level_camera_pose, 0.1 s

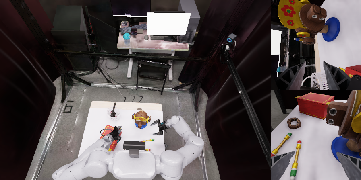R 146 1378 446, -82 57 -10, -12 0 99, 78. L -140 1309 445, 50 46 73, -10 87 -48, 32. Camera 1518, -1 84 54, 100 1 0
R537844362418557490488500599078 L465827361550546573490587452032

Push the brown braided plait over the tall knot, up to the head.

R533846359419557487484500599078 L465827361550547573490587451032
